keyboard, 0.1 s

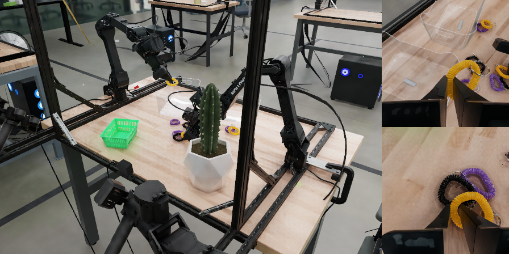R -24 679 1101, -63 75 20, 28 -1 96, 12. L -94 502 1310, 62 78 6, 8 2 -100, 5. Camera 695, 0 50 87, 100 0 0

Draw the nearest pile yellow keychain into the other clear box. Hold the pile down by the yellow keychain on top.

R> x4 L> d1 f2 w1 i1 j1 x5
